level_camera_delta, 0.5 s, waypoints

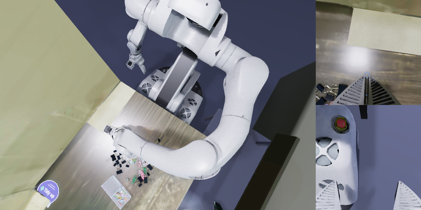R -163 1280 541, -5 100 -8, -83 0 55, 119. L -224 991 22, -28 95 13, 45 1 89, 4. Base. Camera 1047, 0 98 18, 100 0 0

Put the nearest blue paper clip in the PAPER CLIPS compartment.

R500500500 L512477323479499511498 B500500500
